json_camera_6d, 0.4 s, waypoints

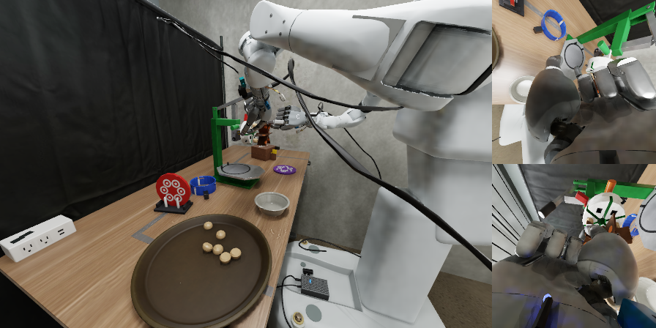R 100 -181 795, -95 11 29, 31 29 90, 1, tips -13 -152 237, -13 -160 237, -3 -140 142, 17 -141 135, 35 -148 125. L -4 -121 653, -68 49 54, 45 -30 84, 34, tips -61 143 223, -60 187 225, -30 149 127, -9 151 124, 10 157 116. Camera 407, -1 -94 -34
{"right": {"position": [0.100, -0.181, 0.795], "rotation": [-0.019, -0.949, 0.316, 0.310, 0.295, 0.904], "gripper": 0.001, "thumb": [-0.013, -0.152, 0.237], "index": [-0.013, -0.160, 0.237], "middle": [-0.003, -0.140, 0.142], "ring": [0.017, -0.141, 0.135], "little": [0.035, -0.148, 0.125]}, "left": {"position": [-0.004, -0.121, 0.653], "rotation": [-0.579, -0.815, 0.017, 0.449, -0.302, 0.841], "gripper": 0.034, "thumb": [-0.061, 0.143, 0.223], "index": [-0.060, 0.187, 0.225], "middle": [-0.030, 0.149, 0.127], "ring": [-0.009, 0.151, 0.124], "little": [0.010, 0.157, 0.116]}}

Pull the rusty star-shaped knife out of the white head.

{"right": {"position": [0.145, -0.178, 0.860], "rotation": [-0.027, -0.823, 0.567, 0.456, 0.494, 0.740], "gripper": 0.000, "thumb": [-0.013, -0.152, 0.237], "index": [-0.013, -0.160, 0.237], "middle": [-0.003, -0.140, 0.142], "ring": [0.017, -0.141, 0.135], "little": [0.035, -0.148, 0.125]}, "left": {"position": [-0.004, -0.121, 0.653], "rotation": [-0.579, -0.815, 0.017, 0.450, -0.302, 0.840], "gripper": 0.037, "thumb": [-0.061, 0.143, 0.223], "index": [-0.060, 0.187, 0.225], "middle": [-0.030, 0.149, 0.127], "ring": [-0.009, 0.151, 0.124], "little": [0.010, 0.157, 0.116]}}
